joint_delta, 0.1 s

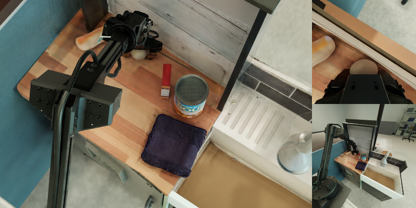R joints 16 41 -6 5 43 -17, 414 124 17, 14 8 -99, 48 -88 0, 42. Camera 88 -124 825, 28 18 -94, 53 -85 0

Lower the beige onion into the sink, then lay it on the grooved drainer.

R501500497502499494488
